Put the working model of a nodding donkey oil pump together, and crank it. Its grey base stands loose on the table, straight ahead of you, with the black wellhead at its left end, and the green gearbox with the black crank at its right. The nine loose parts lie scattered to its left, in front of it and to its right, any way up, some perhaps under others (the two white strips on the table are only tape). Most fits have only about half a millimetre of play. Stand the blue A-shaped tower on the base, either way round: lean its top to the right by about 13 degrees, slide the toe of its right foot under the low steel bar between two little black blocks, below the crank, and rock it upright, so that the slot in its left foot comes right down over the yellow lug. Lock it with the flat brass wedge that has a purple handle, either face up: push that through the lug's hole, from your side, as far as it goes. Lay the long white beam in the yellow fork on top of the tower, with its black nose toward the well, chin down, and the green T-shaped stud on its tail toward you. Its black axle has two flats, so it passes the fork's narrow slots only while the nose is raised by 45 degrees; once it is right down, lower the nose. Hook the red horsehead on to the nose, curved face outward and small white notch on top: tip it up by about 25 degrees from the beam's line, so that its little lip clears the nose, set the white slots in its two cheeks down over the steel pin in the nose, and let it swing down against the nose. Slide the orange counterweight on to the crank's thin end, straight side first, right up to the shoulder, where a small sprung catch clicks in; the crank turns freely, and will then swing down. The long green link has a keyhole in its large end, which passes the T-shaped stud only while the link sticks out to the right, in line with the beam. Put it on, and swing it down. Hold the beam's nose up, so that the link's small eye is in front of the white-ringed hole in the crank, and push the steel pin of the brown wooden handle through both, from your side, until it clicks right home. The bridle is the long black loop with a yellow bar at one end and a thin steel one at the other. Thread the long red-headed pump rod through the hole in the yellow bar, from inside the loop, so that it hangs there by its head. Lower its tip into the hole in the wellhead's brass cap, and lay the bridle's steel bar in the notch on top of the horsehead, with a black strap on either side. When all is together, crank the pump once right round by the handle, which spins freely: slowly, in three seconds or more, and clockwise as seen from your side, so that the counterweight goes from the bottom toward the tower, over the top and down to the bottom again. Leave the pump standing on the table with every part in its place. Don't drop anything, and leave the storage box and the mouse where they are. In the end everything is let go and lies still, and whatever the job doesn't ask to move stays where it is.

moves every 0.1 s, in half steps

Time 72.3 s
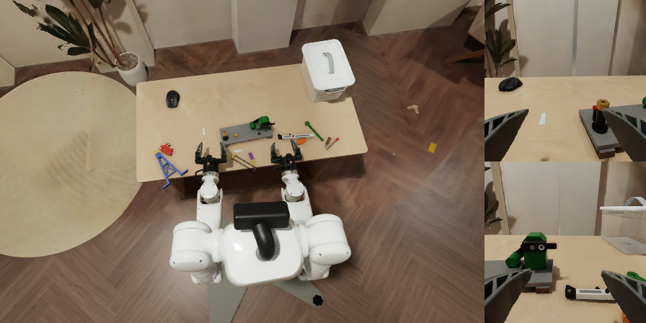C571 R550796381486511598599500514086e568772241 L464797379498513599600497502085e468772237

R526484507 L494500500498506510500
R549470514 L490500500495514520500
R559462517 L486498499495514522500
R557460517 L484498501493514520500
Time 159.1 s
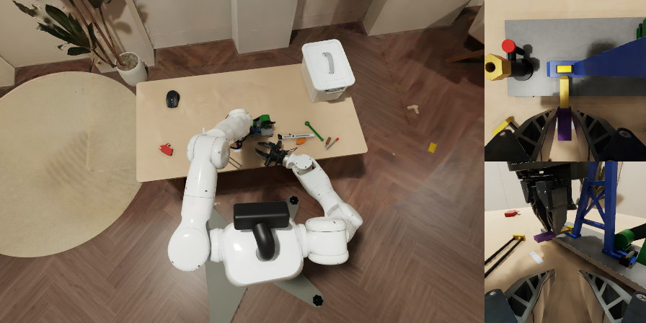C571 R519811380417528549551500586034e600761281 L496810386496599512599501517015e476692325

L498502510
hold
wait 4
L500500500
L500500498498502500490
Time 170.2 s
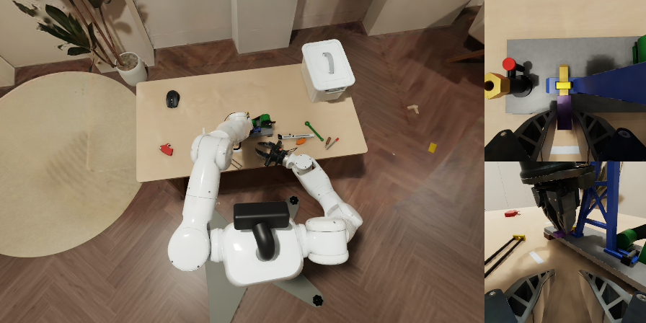C571 R519811380417528549551500586034e600761281 L495811392496597524599501513015e479692325

L495490514502502500490
L495490514
L497490514
L497492514
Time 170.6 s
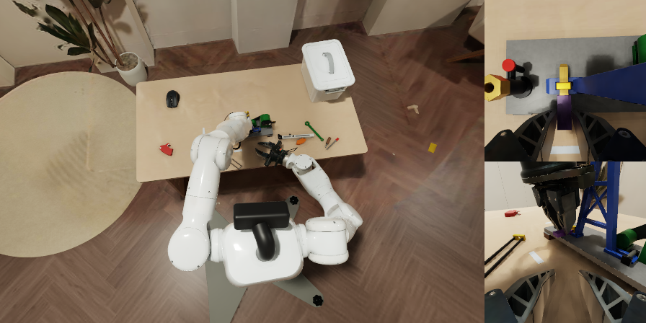C571 R519811380417528549551500586034e600761281 L495811392496597524599501512015e479692325

L497492512
L497492512
L498492510
L498492510
L498492510
L500500500500500500490
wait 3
L500500500500500500514
L500500500500500500512
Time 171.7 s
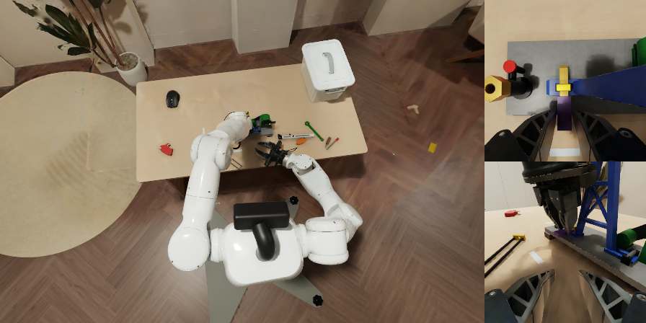C571 R519811380417528549551500586034e600761281 L494810394496597525599501513021e478692325

L500502498500500500509
L501510488
L501510488
L502508492
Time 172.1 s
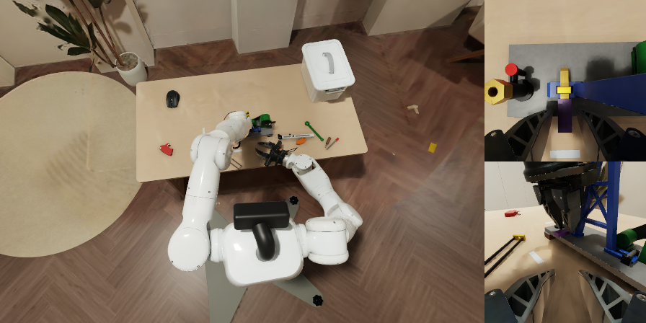C571 R519811380417528549551500586034e600761281 L494810394496597525599501513026e478692325

L502506494
L502502498
L502500500
hold
R512494505495494488500 L502472492
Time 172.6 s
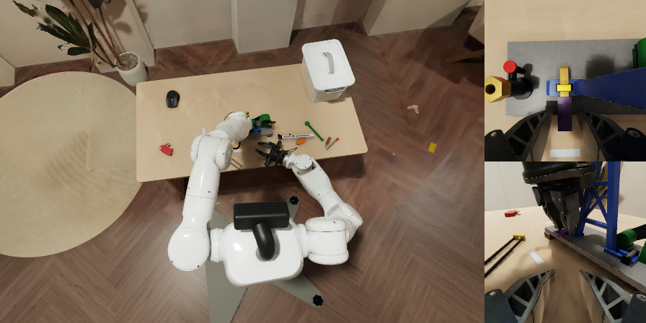C571 R519811380417530548550501586034e600761282 L494810393496597525599501513026e478691325

R524488507491488476500 L503442484
R523478513497490480500 L502444492
R522482509497488478500 L490452490510504492500
R528488505492486468500 L481454481519508485500
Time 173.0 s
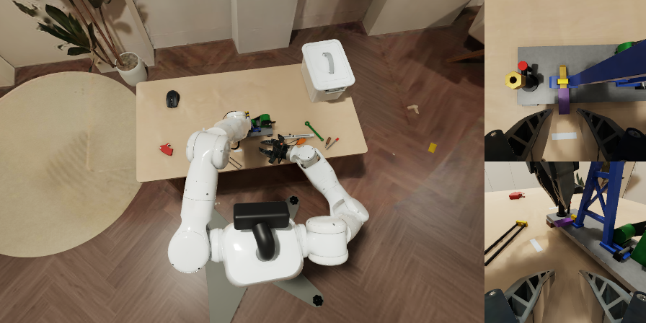C571 R524809381421547539543498590034e604755287 L494801390500595530599496510026e477680322

R535478516494486466500 L469460477523510481500
R533478514494484466500 L465474478525512479500e485446477
R535486512492484466500 L461486474527512479500e497464482
R535486514492486466500 L455486478529512483500
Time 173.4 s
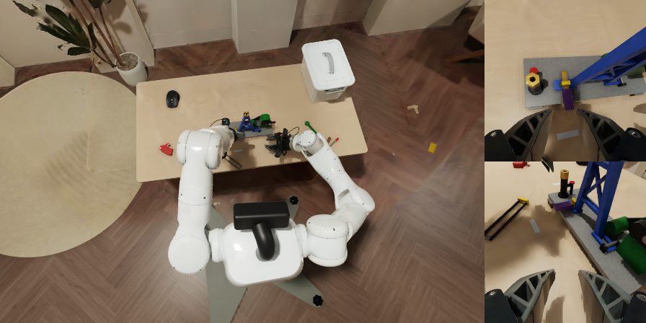C571 R531806383431568527531494595034e607748295 L489795387519586548598480498026e473670319

R537492514492488464500 L459488472527510483500
R537494514492488464500 L465486474529510483500e486498501
R537496514492488466500 L473480469531510485500e504502500
R535500514492488466500 L474478465530510491500
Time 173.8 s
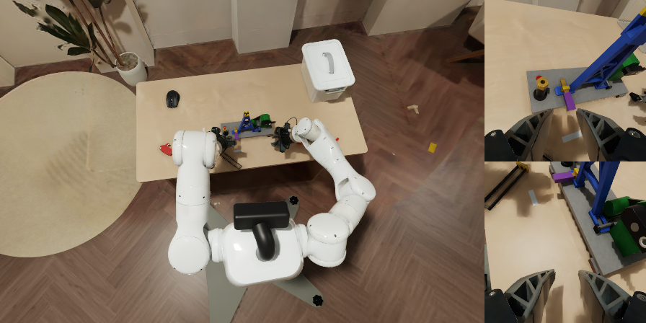C571 R538806385447583517522494597034e606741304 L485791384532571563594470485026e470669319

R537502516492488464500 L484462461528508505500
R541504516492488464500 L494448462527504517500e559472477
R547504518494490464500 L490452467521498527500e592472468
R553506519494490462500 L474472467512492535500
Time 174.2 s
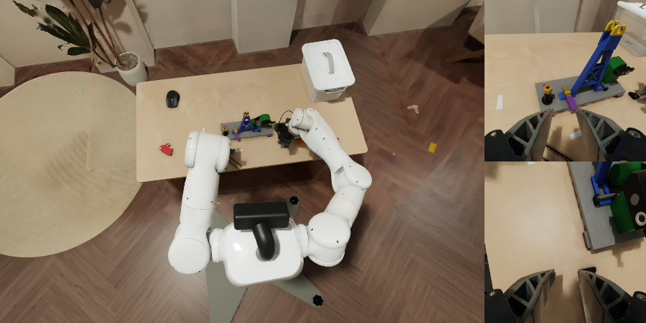C571 R548807388473596507511495599034e601734314 L481782376524561575597487480026e479666315

R547504516496490468500 L453500476507488524500
R543502514497492474500 L449524478503490512500
R543502512499494476500 L435540477504488510500
R528500507499496484500 L457530482502492506500
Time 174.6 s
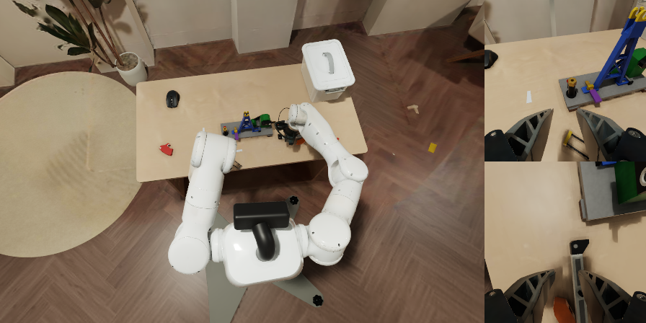C571 R556807391491599505505496600034e597729318 L471785372512560579599498486026e482670317

R530500507499494486500 L459532482500492504500
R544502510499494480500 L449536486502492502500
R551500512499494476500 L439546481502490502500
R532500507501494484500 L457532488500492502500e487538519
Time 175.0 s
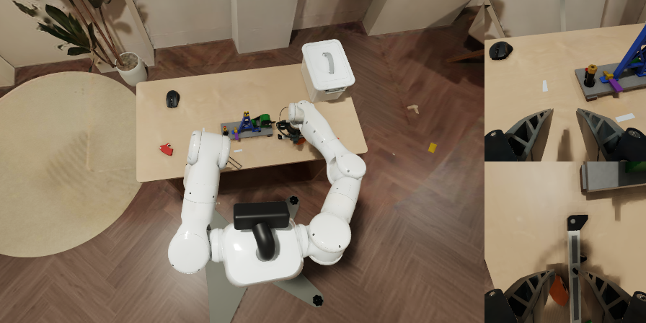C571 R564808392504600504500496600034e595727321 L461792369507559580600500492026e478677321

R542498510501494482500e498476510 L484516493
R555496513501492476500e495472512
R561494515501494474500
R546496508501494480500
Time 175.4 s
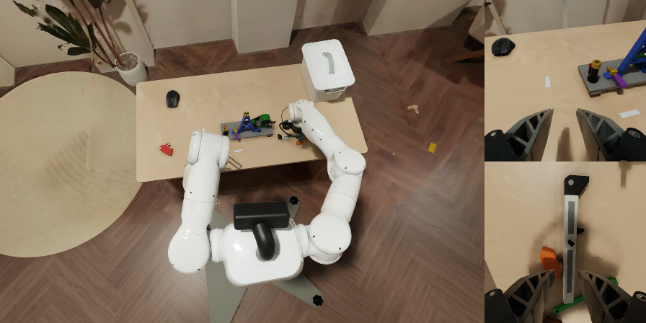C571 R574807395518598505494496600034e594723322 L460793368506559580600500492026e478678322

R536496508501496486500
R530496505501496488500
R526496505500498490500
R518498503500498492500
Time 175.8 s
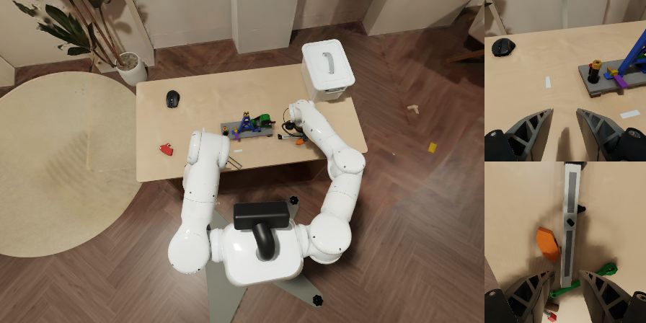C571 R580806396526596506492496600034e593722323 L460793369506559580600500492026e478678322

R516498505500498494500e500482506
R516498503500498494500e500480506
R520494505502498492500
R518498503500498492500 Le512504501
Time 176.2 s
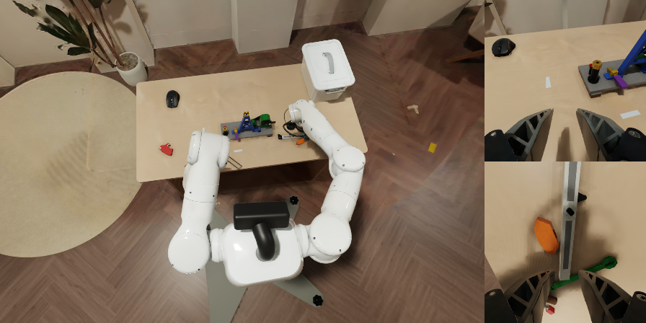C571 R583806396530595507490496599034e593719324 L460793369506559580600500493026e478679322

R512498503 Le512506499
R504498502
hold
hold
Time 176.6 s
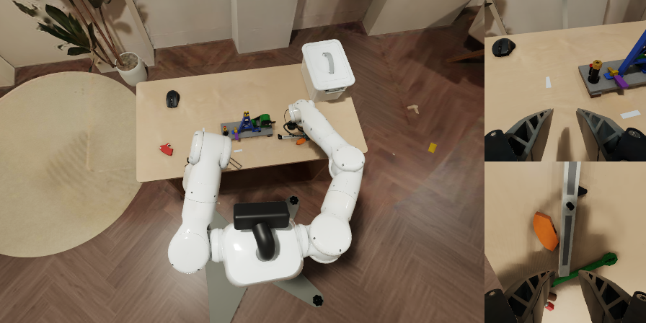C571 R584806396531595507490496599034e593720324 L460793369506559580600500492026e479679322

hold
R510526502
R518546505
R518548499500500502500
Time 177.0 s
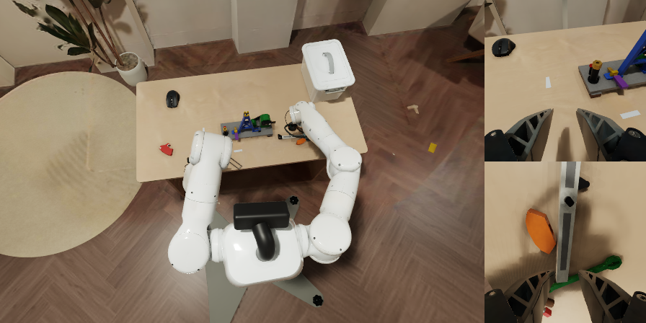C571 R586811397532595508489496599034e591722324 L460793369506559580600500492026e479679321

R512536499
R510532500
R506522500
R500508498
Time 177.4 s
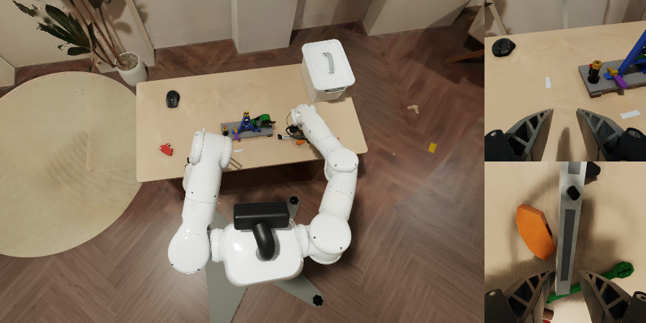C571 R588816398531595508489496599034e590725324 L460793369506559580600500492026e479679321

hold
R498502500500500500466
R500502500500500500466
R500502500500500500480
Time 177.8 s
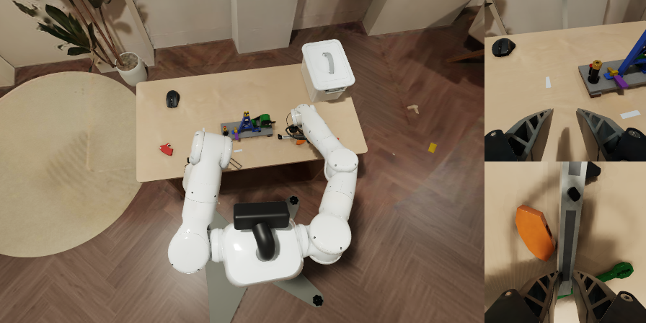C571 R588816398531595508489496599017e590725324 L460793369506559580600500492026e479679321

R500502498500500500484
R500488498500500500484
R500476498500500500484
R502466504
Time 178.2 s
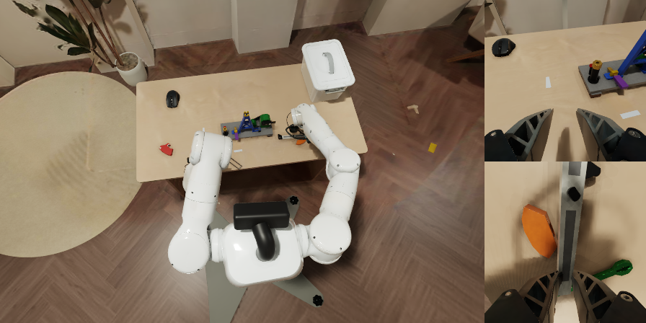C571 R588814397531595507489496599017e591724323 L460793369506559580600500492026e479679321

R500464504
R500478504
R502490504
R502496502
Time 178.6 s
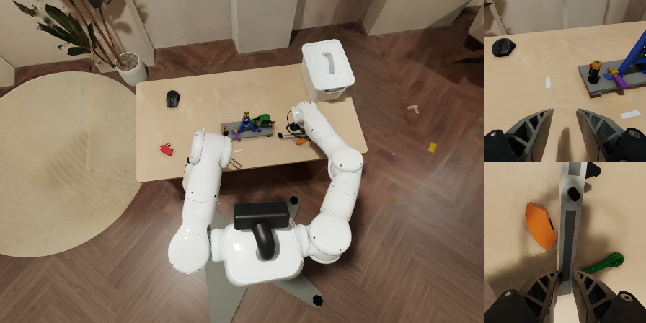C571 R587810397531595508489496599017e592722323 L460793369506559580600500492026e479679321

R502496502
R502496502
R502496502
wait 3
R474490491499496512490 L503508488494494490500
R447478481501492524490 L505516474489488479500
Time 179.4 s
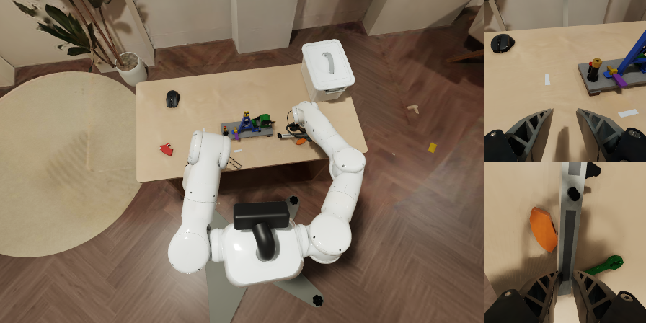C571 R586810397528596508488496599017e594721323 L460794368507560579600498494026e478679322

R447476485501492522490 L503514476491488480500
R445476485501492522490 L507510476491488480500
R435474481501490526490 L513512473487488475500
R447476485503492522490 L513508477489490479500e490492498
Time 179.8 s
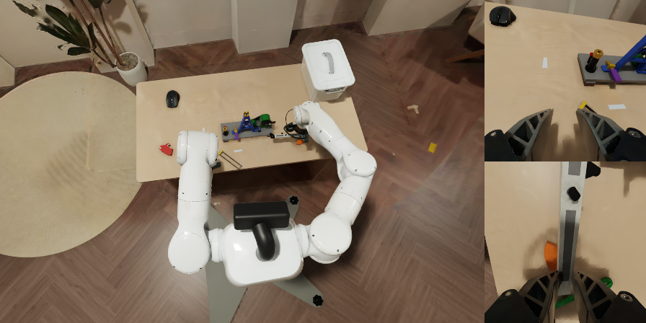C571 R575804393511599509483493598017e601719320 L462797363510566575598482503026e470677322

R445478485501492522490 L515504479489490479500e498490496
R437476479501490526490 L519504475487490477500
R447478483501492522490 L515500481489492481500
R447478481501492522490 L521498483489492481500
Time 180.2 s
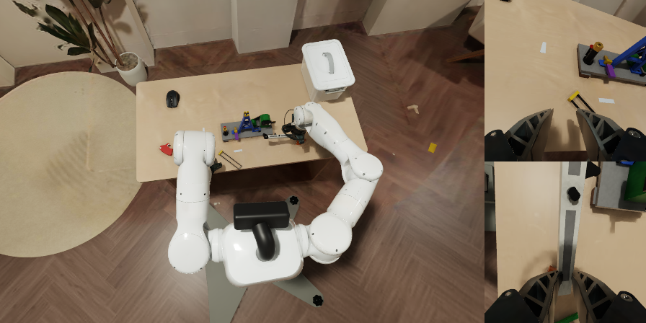C571 R563799389493599510479489597017e605719316 L465798358515570569594467513026e468675321

R437476479501490528490 L527496481487492475500
R447478483501492522490 L523496485489492479500
R449478484501494522490 L523494487489492479500e490484492
R437474479501492526490 L531492485485492475500e490482492
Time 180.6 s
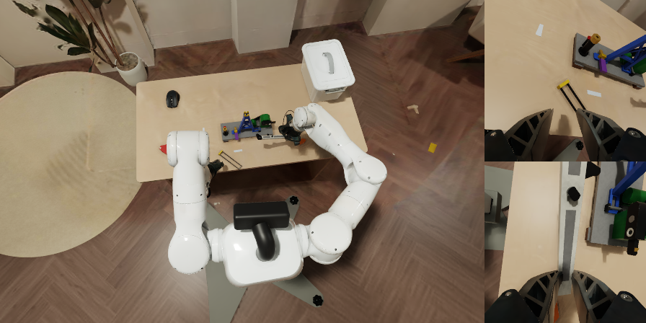C571 R551795386476596510475484596017e608720314 L471798354523574563586454522026e464671320

R449478484501492522490 L523492489489494481500
R447478483501492522490 L524490493489494481500
R439474479501492526490 L530490491485492477500
R447478481501492522490 L524490497489494481500
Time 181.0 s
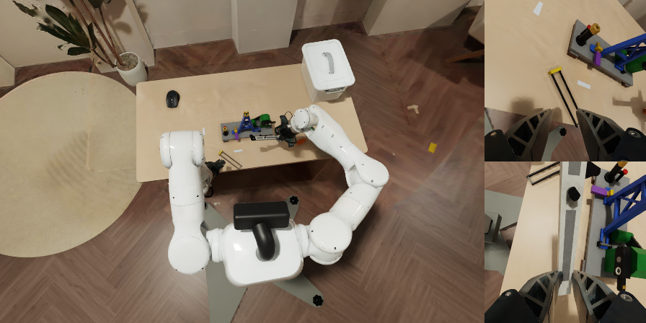C571 R540790382460591508473479594017e610721312 L476797352531576557577445531026e461668318

R449478482501492522490 L526488499489494479500
R439474479501490526490 L530486497485492475500
R449478484501492522490 L524486501489494481500
R449478484501494522490 L524486503489496481500
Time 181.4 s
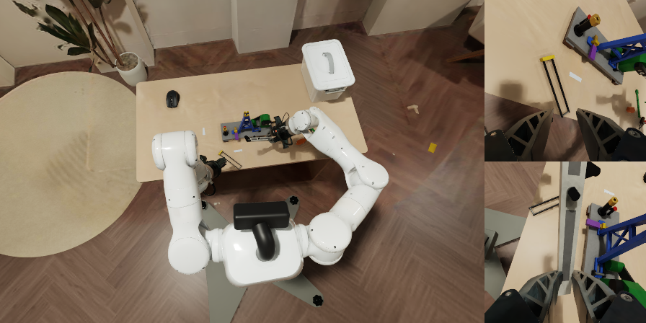C571 R529785379445583506471474592017e610723311 L481795351540576551567438540026e457666316

R437472479501492526490 L530484501485494475500
R447476479499492522490 L522486505489494479500
R472488491499496512490 L524484507487494479500
R490496498 L532480505483492473500
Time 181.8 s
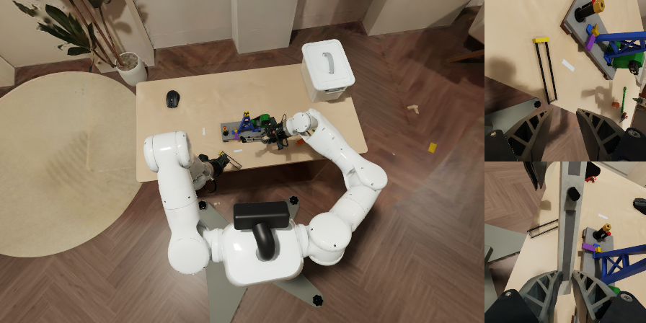C571 R522782376436577504470471591017e610725311 L486792351550574545554433551026e452666315

R496498500 L534474510483490469500
L532476509482490467500
L527476511482492467500
L526478511483492469500
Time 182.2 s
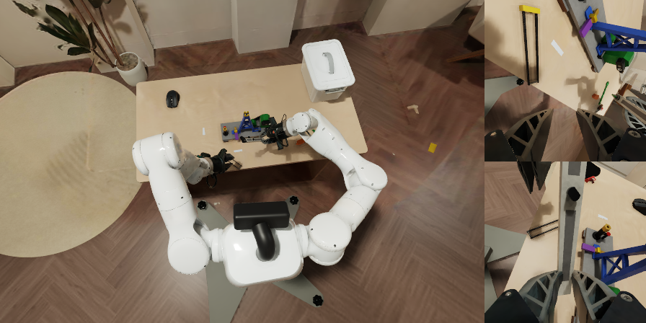C571 R522782376436576504471471591017e610725311 L493788352564566538534430563026e445667314

L523478513483490469500
L524476511482490467500
L519476513482492467500
L517474513484492467500
